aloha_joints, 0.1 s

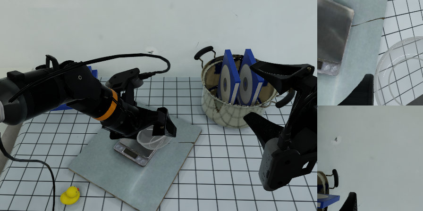R joints 22 54 -28 -33 -18 -60, 281 -144 329, 84 53 -13, 9 11 99, 99. L joints -29 97 -68 -33 42 4, 320 25 182, 21 -56 -80, -28 -82 50, 86. Camera 4 0 620, 67 2 -75, 0 -100 -3
[-0.513, 1.695, -1.186, -0.570, 0.732, 0.065, 0.86, 0.387, 0.949, -0.487, -0.581, -0.316, -1.044, 0.99]

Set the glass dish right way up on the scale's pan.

[-0.538, 1.747, -1.212, -0.396, 0.630, 0.006, 0.81, 0.359, 1.008, -0.526, -0.597, -0.265, -0.886, 1.00]
